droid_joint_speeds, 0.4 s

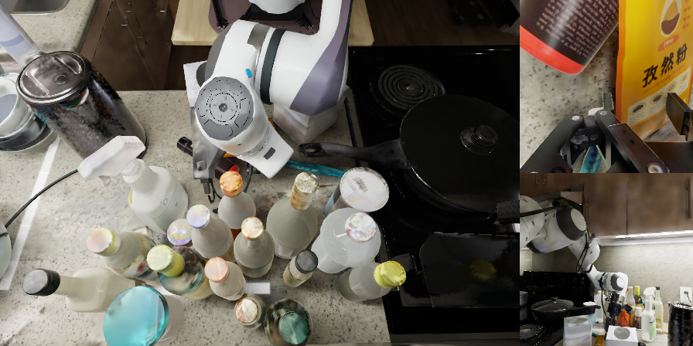R joints 10 47 -22 -87 19 105 -110, 585 -63 29, -42 9 -90, -91 -8 41, 55. Camera 936 -54 592, -45 0 -90, 0 100 0

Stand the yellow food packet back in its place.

[0.00, 0.00, 0.00, 0.00, 0.00, 0.00, 0.00, 0.42]
